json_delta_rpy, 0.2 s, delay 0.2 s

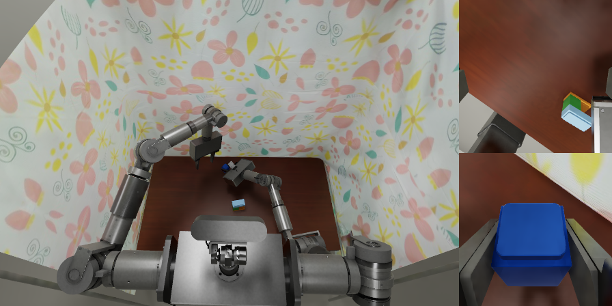R 595 43 93, 54 63 -57, 76 -65 0, 31. L 532 140 243, -28 12 -95, 62 -74 -27, 80. Camera -129 -15 1358, 54 3 -84, 2 -100 -2

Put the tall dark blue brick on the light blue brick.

{"right": {"position": {"x": -47.4, "y": -21.9, "z": 9.2}, "rotation": {"roll": -0.4, "pitch": -0.3, "yaw": -10.5}, "grip": 0.00}}
